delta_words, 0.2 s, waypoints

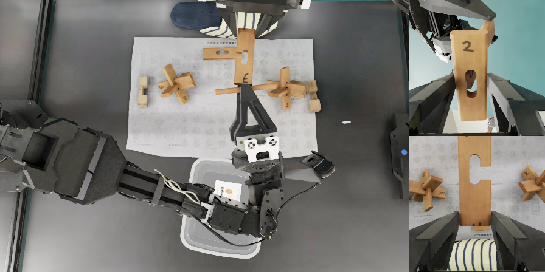R 55 507 283, -3 93 -36, -100 0 9, 27. L 54 527 184, -12 -33 94, -6 94 32, 27. Camera 790, -2 98 22, 100 2 0

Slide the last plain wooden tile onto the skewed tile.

R right 0 close 27 L left 1 up 8 away 1 tipright 1 close 27
